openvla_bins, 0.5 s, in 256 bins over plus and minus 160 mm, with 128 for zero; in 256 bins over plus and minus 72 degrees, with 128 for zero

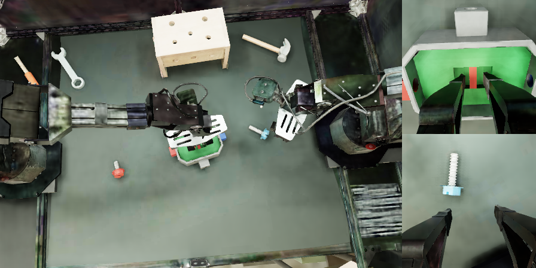R 210 -35 764, -16 19 97, 41 -88 24, 48. L -7 27 800, 2 27 96, 95 -30 7, 20. Camera 810, -1 -26 -97

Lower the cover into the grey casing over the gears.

128 128 128 128 128 128 205 130 124 113 128 129 128 91
